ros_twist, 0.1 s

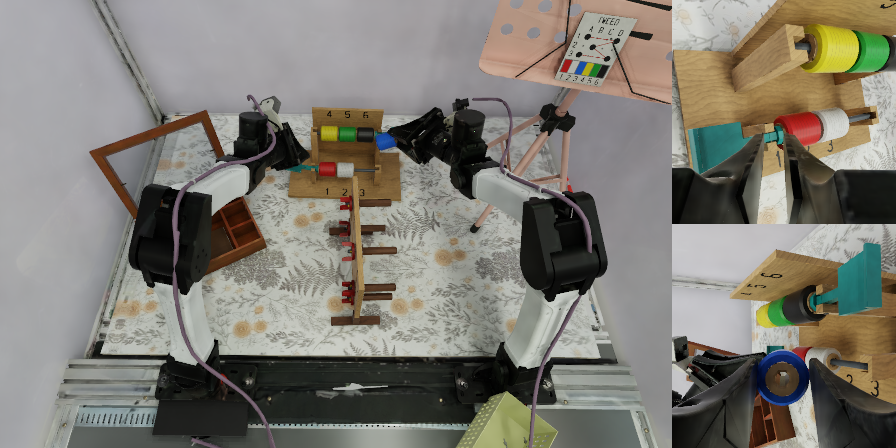R 521 -98 186, 79 55 -28, -1 -45 -89, 37. L 517 131 124, 75 -46 -48, -18 -84 52, 17. Camera -125 44 896, 50 0 -87, 1 -100 1

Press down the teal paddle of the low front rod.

right_twist: {linear: {x: -0.004, y: 0.007, z: -0.001}, angular: {x: 0.00, y: 0.00, z: 0.00}}
right_gripper: {position: 0.021}
left_twist: {linear: {x: -0.023, y: 0.053, z: -0.040}, angular: {x: 1.07, y: -0.05, z: -0.34}}
left_gripper: {position: 0.006}
